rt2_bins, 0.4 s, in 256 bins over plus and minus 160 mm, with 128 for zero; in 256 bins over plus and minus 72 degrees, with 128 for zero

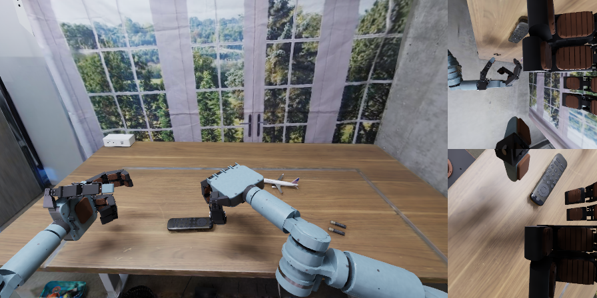R 491 16 100, -3 0 -100, -98 -18 3, 75, tips -75 -64 115, -92 -149 119, -71 -164 116, -14 -82 62, 5 -92 53. L 489 277 181, 2 -98 18, 91 -6 -41, 70, tips -75 69 112, -87 149 115, -64 163 113, -12 82 61, 8 91 52. Base. Camera 50 0 526, 88 1 -47, 1 -100 0

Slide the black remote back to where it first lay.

0 126 130 125 128 129 129 119 128 128 128 128 128 128 128 128 128 128 128 128 128 128 128 128 128 128 128 128 128 129 128 128 128 128 128 128 128 128 128 128 128 128 128 128 128 128 128 128
